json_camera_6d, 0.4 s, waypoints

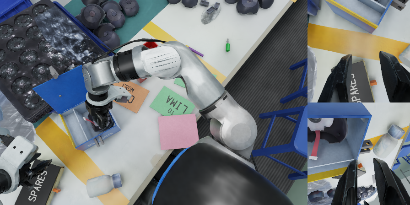R -155 63 569, -12 75 65, 62 56 -54, 17. L -292 149 511, 24 -12 96, 86 49 -15, 30. Camera 690, 0 -31 -95
{"right": {"position": [-0.155, 0.063, 0.569], "rotation": [0.772, -0.342, 0.535, 0.625, 0.564, -0.540], "gripper": 0.017}, "left": {"position": [-0.292, 0.149, 0.511], "rotation": [0.451, -0.865, -0.218, 0.860, 0.487, -0.153], "gripper": 0.030}}

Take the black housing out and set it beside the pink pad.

{"right": {"position": [-0.161, 0.045, 0.572], "rotation": [0.783, -0.361, 0.506, 0.605, 0.628, -0.489], "gripper": 0.017}, "left": {"position": [-0.291, 0.149, 0.511], "rotation": [0.451, -0.866, -0.218, 0.860, 0.487, -0.154], "gripper": 0.030}}
